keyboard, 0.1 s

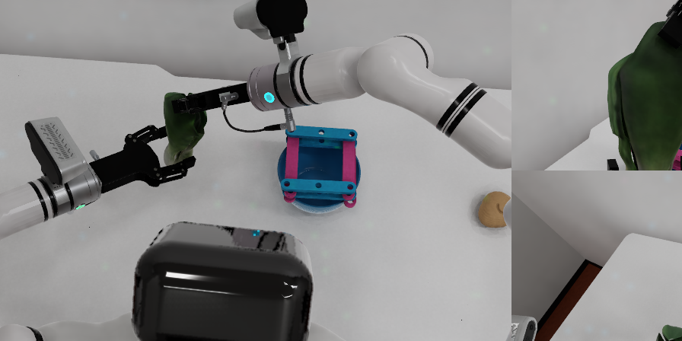R -102 733 493, -78 59 22, 59 56 58, 4. L -125 847 491, 77 31 55, 58 0 -81, 61. Camera 1055, 0 88 47, 100 0 0

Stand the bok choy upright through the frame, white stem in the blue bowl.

R> d8 w1 x4 L> a10 r3 s6
